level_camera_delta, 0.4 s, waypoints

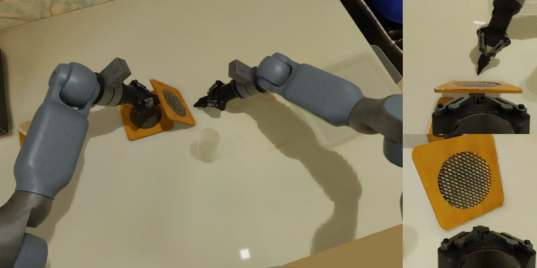R -17 968 499, -71 70 4, 5 0 100, 0. L -112 883 469, 55 79 28, 44 1 -90, 0. Camera 976, 0 92 38, 100 0 0

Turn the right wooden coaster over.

R550501521500500500500 L528534509499500500500
